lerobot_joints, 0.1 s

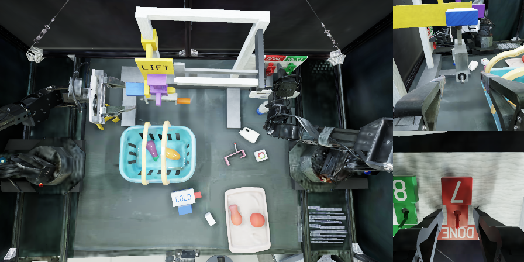R joints -27 4 57 70 -73 -27, 309 -269 172, 100 -2 -10, 2 100 0, 39. L joints 64 -8 57 -109 72 142, 193 170 233, -1 -100 0, -100 1 0, 49. Camera 1 -1 899, 14 -3 -99, 0 -100 3
{"right_j1.pos": -27.4, "right_j2.pos": 3.6, "right_j3.pos": 56.7, "right_j4.pos": 69.9, "right_j5.pos": -73.3, "right_j6.pos": -27.2, "right_grip.pos": 65, "left_j1.pos": 63.8, "left_j2.pos": -8.1, "left_j3.pos": 57.1, "left_j4.pos": -109.5, "left_j5.pos": 72.4, "left_j6.pos": 142.4, "left_grip.pos": 81}

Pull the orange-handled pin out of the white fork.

{"right_j1.pos": -26.6, "right_j2.pos": 3.6, "right_j3.pos": 57.0, "right_j4.pos": 70.2, "right_j5.pos": -73.6, "right_j6.pos": -27.1, "right_grip.pos": 67, "left_j1.pos": 63.7, "left_j2.pos": -8.1, "left_j3.pos": 57.1, "left_j4.pos": -109.5, "left_j5.pos": 72.4, "left_j6.pos": 142.4, "left_grip.pos": 82}
